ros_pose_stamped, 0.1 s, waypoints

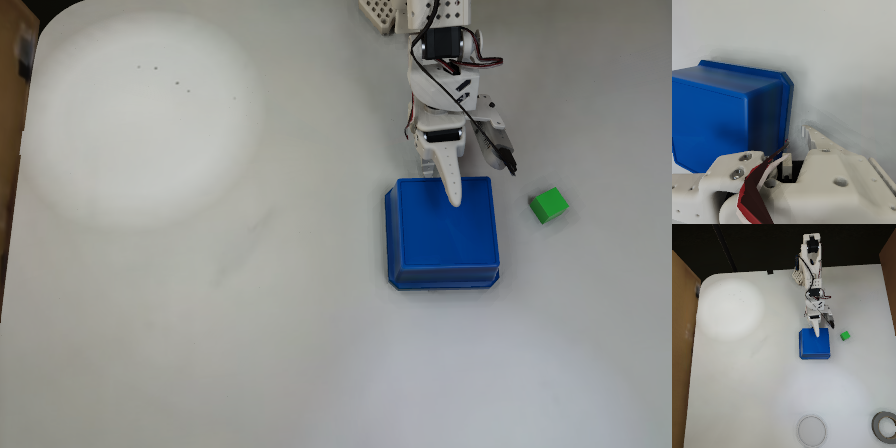R 228 0 20, 42 0 -91, -91 -3 -42, 109. Camera 474 -108 610, -33 0 -94, 8 100 -3
pose: {position: {x: 0.2281, y: 0.0002, z: 0.0200}, orientation: {x: -0.700, y: 0.681, z: -0.156, w: 0.150}}
gripper: {position: 0.1092}

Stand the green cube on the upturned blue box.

pose: {position: {x: 0.2250, y: -0.0029, z: 0.0169}, orientation: {x: -0.699, y: 0.680, z: -0.159, w: 0.153}}
gripper: {position: 0.1097}
